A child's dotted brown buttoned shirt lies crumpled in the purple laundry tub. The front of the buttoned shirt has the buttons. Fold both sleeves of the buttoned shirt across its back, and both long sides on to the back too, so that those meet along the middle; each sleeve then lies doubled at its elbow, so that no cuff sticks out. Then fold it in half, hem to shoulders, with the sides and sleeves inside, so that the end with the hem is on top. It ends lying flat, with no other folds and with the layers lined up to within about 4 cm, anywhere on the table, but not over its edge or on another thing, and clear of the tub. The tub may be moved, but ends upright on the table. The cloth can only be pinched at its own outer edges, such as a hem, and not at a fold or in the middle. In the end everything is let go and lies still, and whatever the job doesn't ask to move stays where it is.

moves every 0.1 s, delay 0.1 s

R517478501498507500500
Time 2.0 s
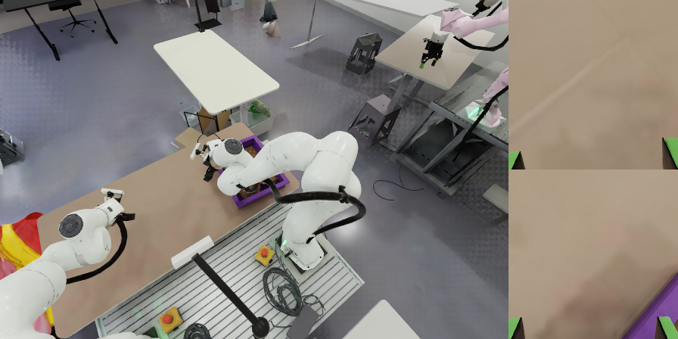C555 R440740418456585530531483594088e553632345 L350744360489587548599511505087e381632234

R533456503496513500500
R546443502495515499500
R544450500494515498500
R548462503494516498500
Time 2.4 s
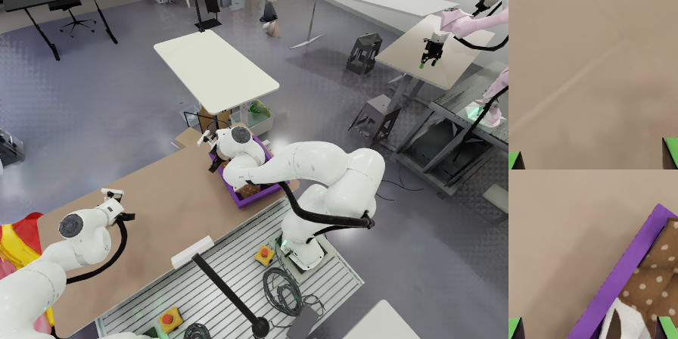C555 R453723420461586532548489587088e568636331 L350744360489587548599511505087e381632234

R555464504494518499500
R562468503494519499500
R563470503494519499500
R562471505493519499500
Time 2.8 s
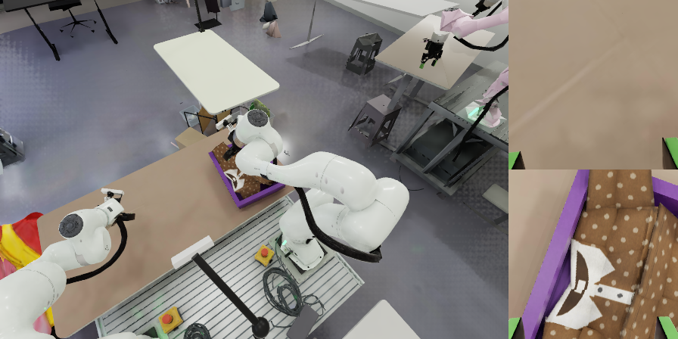C555 R477708422471590533570496571088e579645315 L350744360489587548599511505087e381632234

R562469505493519499500
R535482502496510499500
R509495500
R495505499
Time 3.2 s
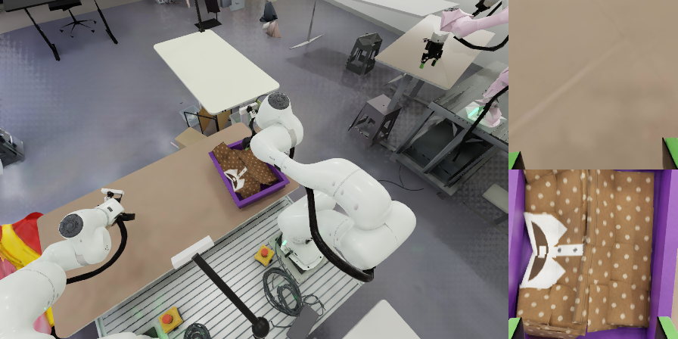C555 R497698423479592532583500556088e580652305 L350744360489587548599511505087e381632234

R499501501
hold
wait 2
R481507520496510499495
R461514539491520498495
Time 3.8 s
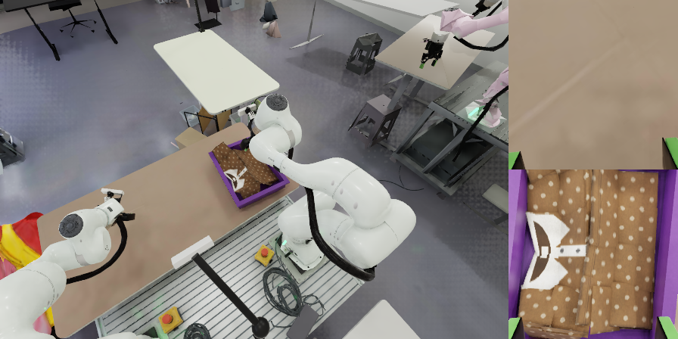C555 R495699424479593531585501553087e578649309 L350744360489587548599511505087e381632234

R446519552489522497491
R449515550489522498494
R455510542491522498491
R454512542490522497495
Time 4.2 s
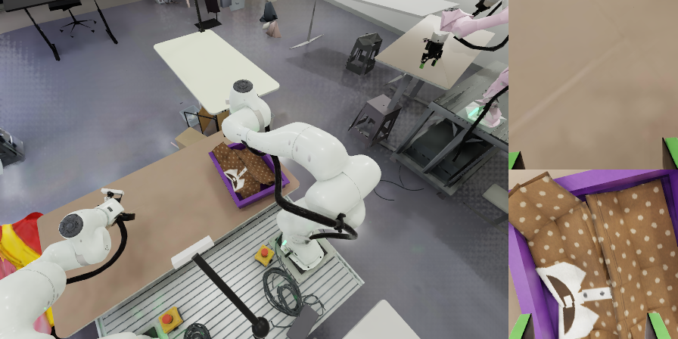C555 R476707444491597522598505522076e555634334 L350744360489587548599511505087e381632234

R452516546489522497491
R453514547489522498495
R453512545490522498491
R452513544490522497495
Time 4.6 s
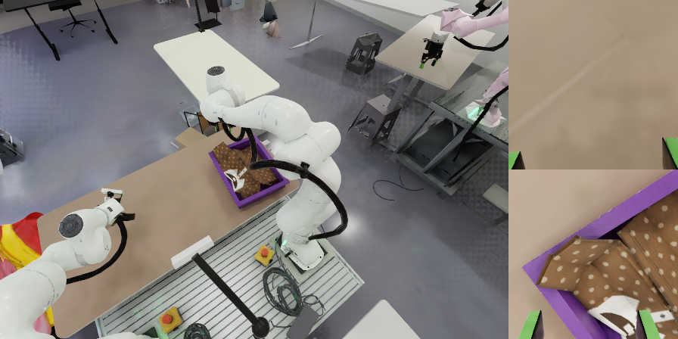C555 R457714463498600508599503487066e537634365 L350744360489587548599511505087e381632234

R472507526494512498494
R491500508
R504493494
R501497495
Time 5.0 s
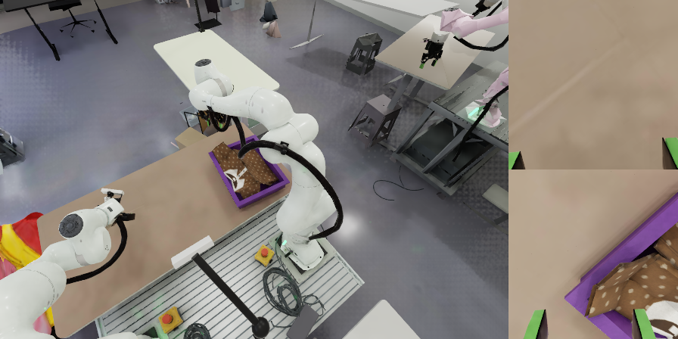C555 R448716473501600501596499472060e527642383 L350744360489587548599511505087e381632234

R498505500
R498502501
R499498500
hold
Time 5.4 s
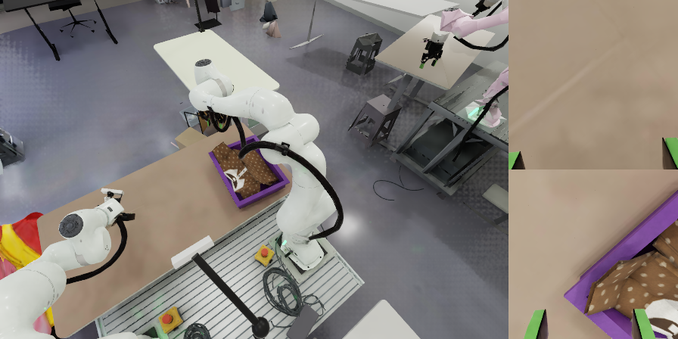C555 R447717472501600501596499472060e528641382 L350744360489587548599511505087e381632234

hold
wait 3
R521508484499506499500
R541516468498512498500
R552519460499514498493
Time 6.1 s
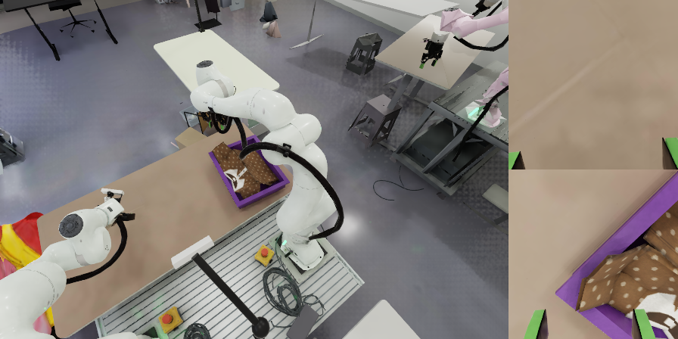C555 R453719468503600499594497466060e530639378 L350744360489587548599511505087e381632234

R548517462499514498493
R546519464498514498492
R547519465498514498500
R547519464499514498494
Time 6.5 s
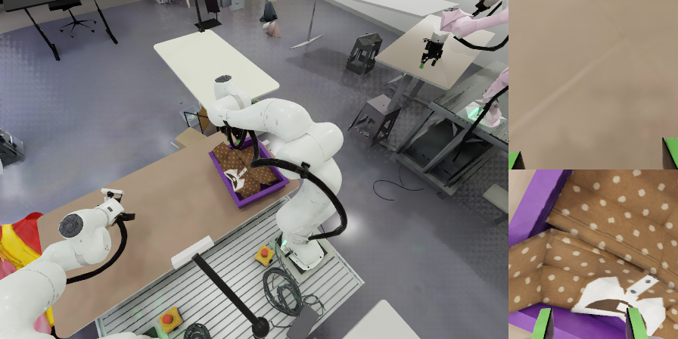C555 R474726452506600495584492447051e540633360 L350744360489587548599511505087e381632234

R547518463499514498500
R547518464499514498495
R547518464499514498500
R546518464499514497494
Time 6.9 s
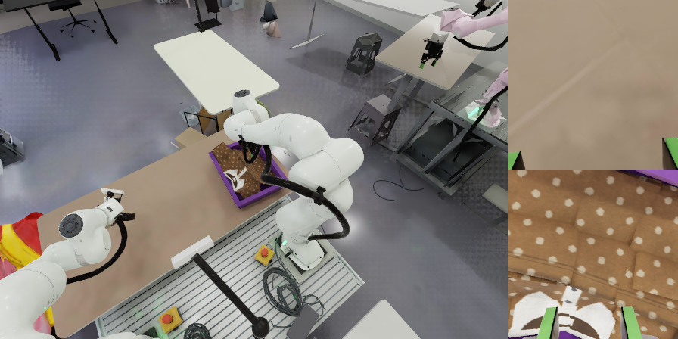C555 R495734436508599491570488430044e549632343 L350744360489587548599511505087e381632234

R546518464498514497500
R541517470498513498494
R535516474498513498500
R527526479499509498500
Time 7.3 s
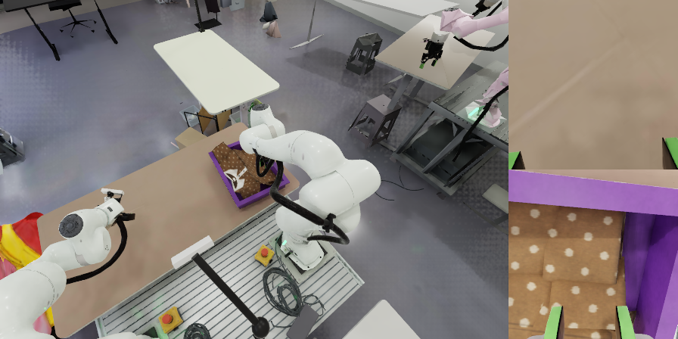C555 R513742421509599486554483417037e555634328 L350744360489587548599511505087e381632234

R522536482500503499500
R512525493
R504506500
R499493503
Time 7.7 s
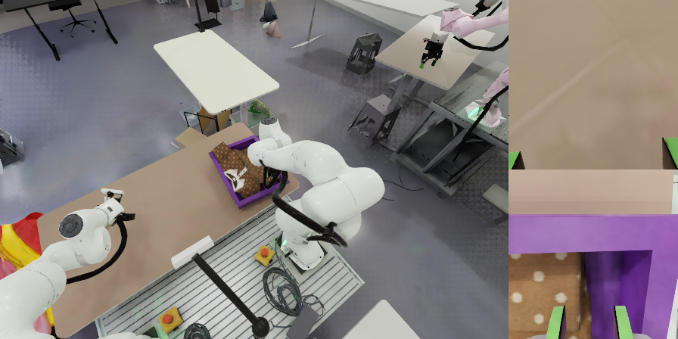C555 R520753415509598485549482415036e556636324 L350744360489587548599511505087e381632234

R500498500
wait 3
R500502501
R499505501500502500500
R498508501
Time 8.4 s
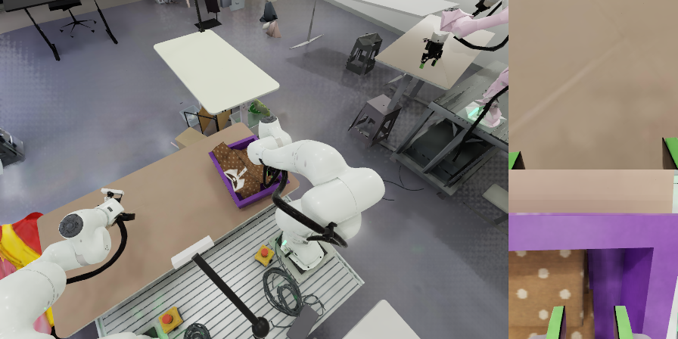C555 R520752416509598485549482414036e556636324 L350744360488587548599511505087e381632234

R498506501
R498505500
R498506500500501500500
R498508500
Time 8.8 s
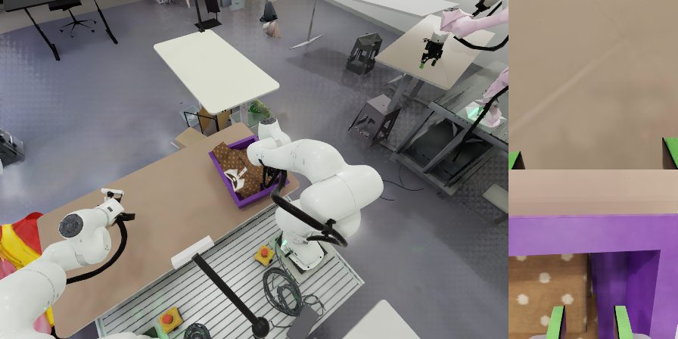C555 R520754416509598485548482414036e555635326 L350744360488587548599511505087e381632234

R498505501
R498505501500502500500
R498506501
R498508501
